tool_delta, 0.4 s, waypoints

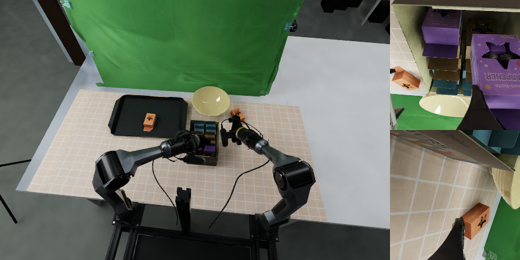R 202 859 572, -16 68 72, -21 -73 65, 72. L 19 809 462, 13 84 52, -99 8 11, 45. Camera 982, 2 84 54, 100 -2 0

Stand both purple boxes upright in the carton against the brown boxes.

R432486554484525605501 L531500562489508503496
